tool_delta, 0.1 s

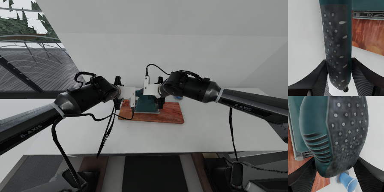R 82 341 328, -9 82 56, 2 -56 83, 61. L -129 335 327, -2 76 65, 3 65 -76, 37. Camera 526, 1 73 68, 100 -2 0

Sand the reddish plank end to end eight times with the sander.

R518493507504493503463 L470501502501500503463
